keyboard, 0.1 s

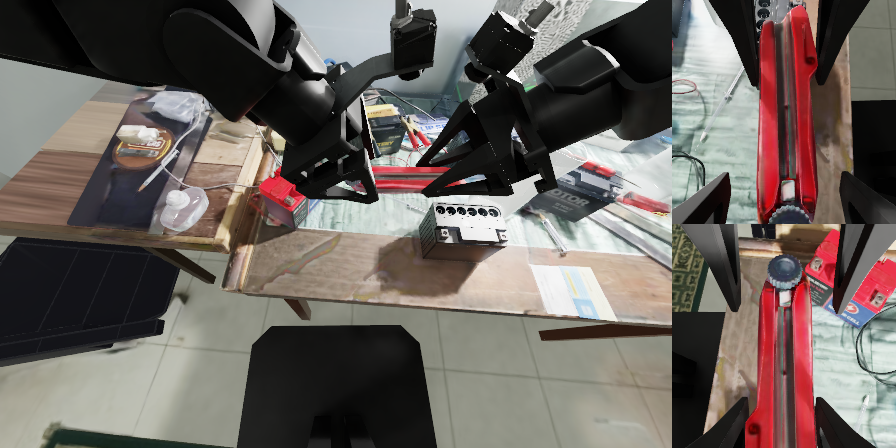R 112 197 173, -68 73 0, -1 -1 100, 35. L 39 198 176, 64 77 -1, -1 -1 -100, 59. Base. Camera 399, 2 87 49, 100 -2 0

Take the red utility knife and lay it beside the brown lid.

R> x35 L> x2
